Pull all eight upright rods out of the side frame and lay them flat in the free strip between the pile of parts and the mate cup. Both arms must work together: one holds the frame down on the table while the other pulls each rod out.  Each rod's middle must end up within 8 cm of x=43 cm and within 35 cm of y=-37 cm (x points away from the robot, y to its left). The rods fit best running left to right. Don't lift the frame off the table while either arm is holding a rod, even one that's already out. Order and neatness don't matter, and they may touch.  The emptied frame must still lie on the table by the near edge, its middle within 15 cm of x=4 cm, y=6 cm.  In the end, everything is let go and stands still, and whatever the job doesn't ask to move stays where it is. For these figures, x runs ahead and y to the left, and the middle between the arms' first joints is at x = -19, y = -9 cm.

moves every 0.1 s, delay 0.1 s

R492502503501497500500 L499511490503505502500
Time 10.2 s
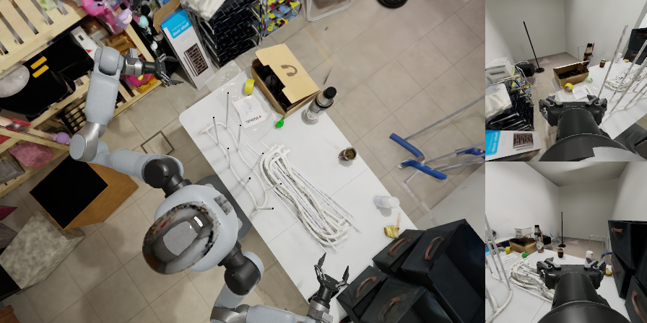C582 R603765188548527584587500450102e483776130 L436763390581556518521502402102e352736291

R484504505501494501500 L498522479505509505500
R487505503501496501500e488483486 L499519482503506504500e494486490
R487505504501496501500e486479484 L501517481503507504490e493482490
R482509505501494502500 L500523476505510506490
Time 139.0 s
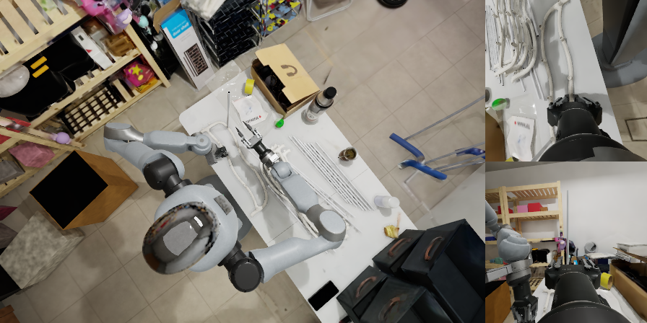C582 R497783335435498576576506565043e585730217 L481848305537593497414533461014e367753310

R495499503 L494505499
R495500502 L494505499
R496499503502500501500 L494505499
R495499503 L494505499
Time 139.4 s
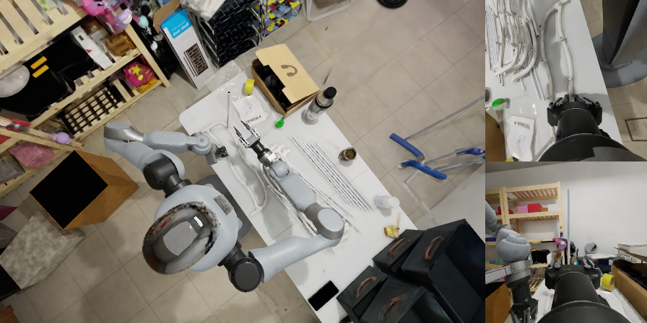C582 R495783336435496576576506565043e584732219 L481848305537593497414533461014e367753310

R498501502 L494505499
R500499501 L494505499
L494505499
L494505499
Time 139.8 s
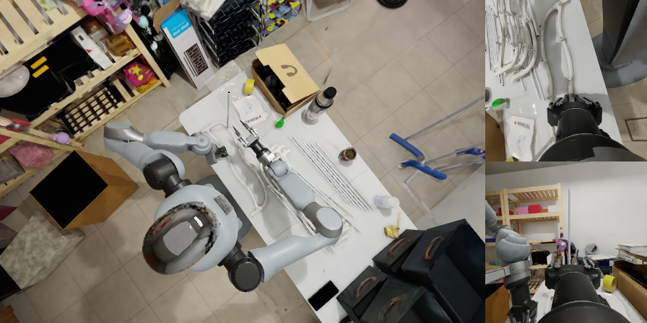C582 R495783337435495576576506565043e583733221 L481848305537593497414533461014e367753310

L494505499
L494505499
L494505499
L494505499
L494505499
L494505499
L494505499
L494505499
L494505499
L494505499
R491500511500500500493 L494505499
R482499521500500500493 L494505499
R475498527500500500487 L494505499
R476499527500500500491 L494505499
R483500521500500500486 L494505499
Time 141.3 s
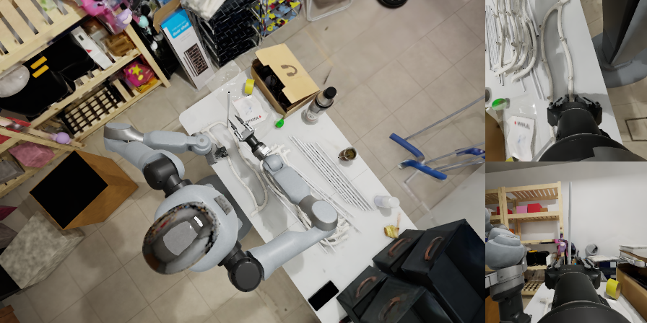C582 R487782346435495576576505565030e579734227 L481848305537593497414533461014e367753310

R488500514499500500490 L494505499
R495501507499501500474 L494505499
R497500503500500501478 L494505499
R499501500500500501489 L494505499
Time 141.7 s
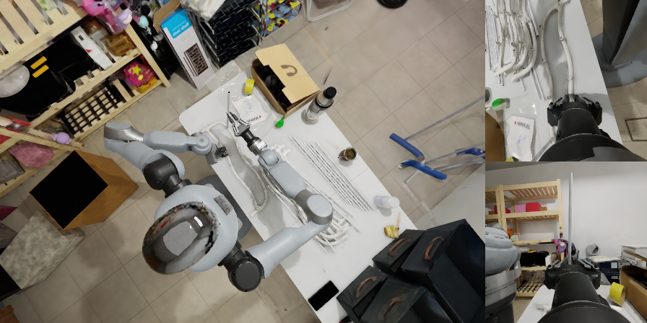C582 R484782350435495576576505565010e577735231 L481848305537593497414533461014e367753310

R499501500500500500492 L494505499
R499501500500500500492 L494505499
R499502500500500500492 L494505499
R499497500 L494505499
R500493500 L494505499
R501480500 L494505499
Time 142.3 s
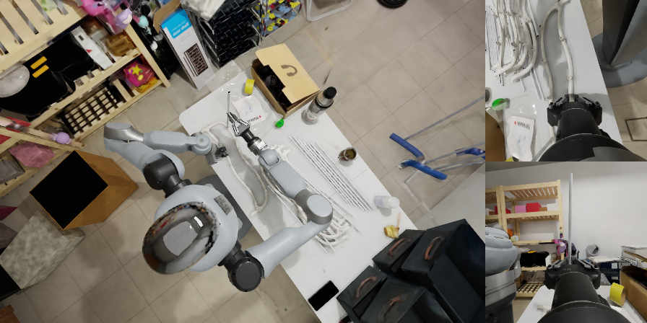C582 R484782350435496576576505565010e577734231 L481848305537593497414533461014e367753310

R502467500 L494505499
R502445501 L494505499
R503429503502500502492 L493506498
R501461499 L494505498
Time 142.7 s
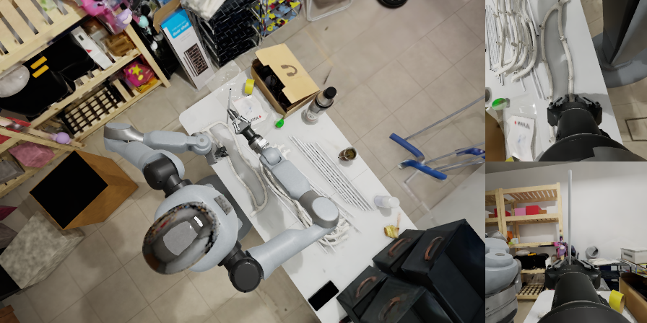C582 R485764350435496576576506565010e580727229 L481848305537593497414533461014e367753310

R499487498 L494505498
R498503498 L494505498
R499503499 L494505498
R500503499 L494505498
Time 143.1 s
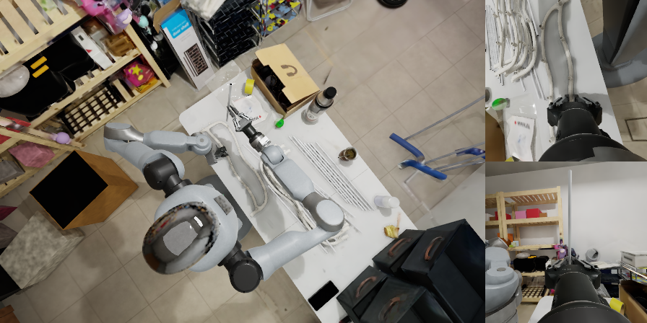C582 R485761350435495576576506565010e582721227 L481848305537593497414533461014e367753310

R500502499 L494505498
L494505498
L494505498
L494505498
L494505498
L494505498
L494505498
L494505498
R513499493498500498492 L497503499499500501514
R526497486496500495492 L499501500499500501509
R527494489497501496492 L500500500499500501506
R525496488495501495492 L501499500500500501513
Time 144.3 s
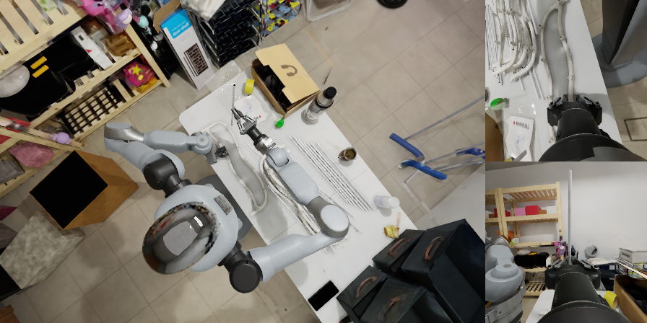C582 R493760346435501576576505564010e585716221 L480848305536593496414532461021e367753310

R528500484493500493492 L501498500500500500512
R532498485493500492492 L500499499500500500509
R532501486493501492492e505468479 L497494499500500500509
R532502485493501491492e503470479 L495489499500500500507
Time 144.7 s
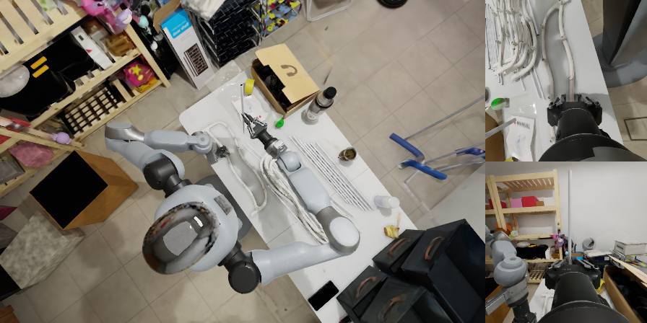C582 R504761340436516575577505564010e588706212 L480847305536593496414531461034e367752310

R532503486493500491492 L495486499500500500505
R532503487493500492492 L493480501e491486498
R533506486492501492492 L490474503e488480497
R532506487493501492492 L491473504
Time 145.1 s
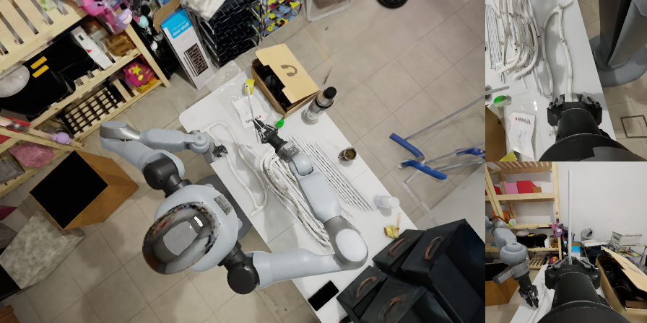C582 R517764334439533572577503563010e588696205 L477840306535594496414531460039e363746309

R532507487493501492492 L488475509
R533509487492501492492 L484475515
R533509488493501492492 L483477517
R532510488493501491492 L485482517
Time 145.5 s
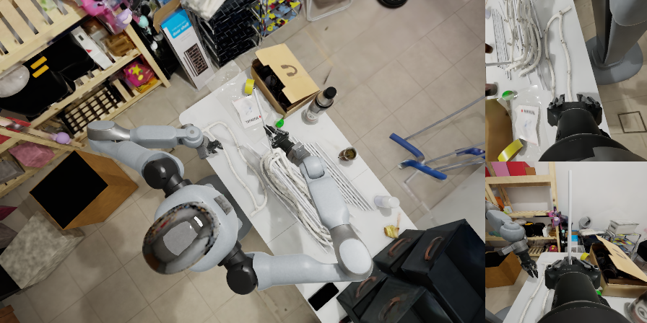C582 R530768328444547568578502563010e588689199 L470831311535594496414531460039e358738305

R533512487493501491492 L486487517
R532510488493500492492e499493492 L487490518
R532512488492501492492e499494494 L493494511
R532511489493501492492 L498498503
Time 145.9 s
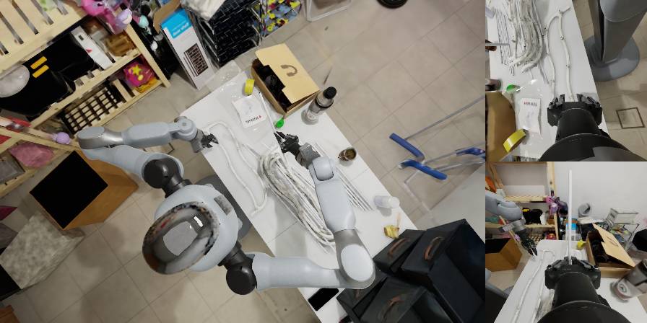C582 R542774322451561562578500562010e587685197 L465827318535593497414531460039e354735299

R530512489493500492492 L501499498
R531515489493501492492 L501499498
R531516488493501491492 L501499499
R529516488492500492492 L501499499
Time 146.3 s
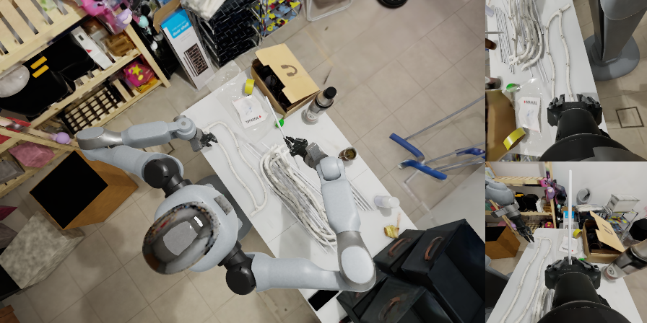C582 R554780316459573555579497562010e586682197 L465827318535593497414531460039e354735298

R529516489492500492492 L501499499
R530518489492501491492 L501499499
R528518488493501492492 L501499499
R527518489493500492492e499500507 L501499499
